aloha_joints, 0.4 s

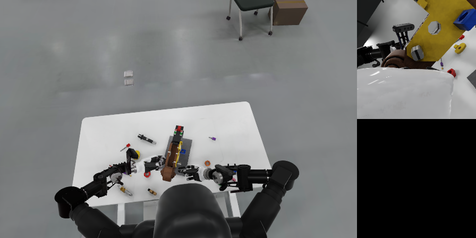R joints 69 -42 5 125 36 -44 -10, 294 -8 199, 24 97 0, 58 -14 -80, 29, tips -58 133 184, -66 179 196, -55 135 143, -77 133 138, -98 136 136. L joints -52 46 -2 -88 -4 -28 -4, 336 59 212, -25 -91 34, 79 -40 -47, 3, tips 22 141 188, 27 165 198, 30 137 150, 52 135 148, 72 138 148. Camera 2 -7 1229, 50 -1 -87, -6 -100 -2
[-0.903, 0.794, -0.041, -1.533, -0.070, -0.485, -0.065, 0.03, 0.022, 0.141, 0.188, 0.027, 0.165, 0.198, 0.030, 0.137, 0.150, 0.052, 0.135, 0.148, 0.072, 0.138, 0.148, 1.196, -0.737, 0.082, 2.182, 0.635, -0.767, -0.180, 0.32, -0.058, 0.133, 0.184, -0.066, 0.179, 0.196, -0.055, 0.135, 0.143, -0.077, 0.133, 0.138, -0.098, 0.136, 0.136]

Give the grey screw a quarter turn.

[-0.903, 0.794, -0.041, -1.533, -0.070, -0.485, -0.065, 0.03, 0.022, 0.141, 0.188, 0.027, 0.165, 0.198, 0.030, 0.137, 0.150, 0.052, 0.135, 0.148, 0.072, 0.138, 0.148, 1.381, -0.736, -0.044, 2.174, 0.770, -0.753, -0.051, 0.31, -0.057, 0.133, 0.184, -0.066, 0.179, 0.196, -0.055, 0.135, 0.143, -0.077, 0.133, 0.138, -0.098, 0.136, 0.136]
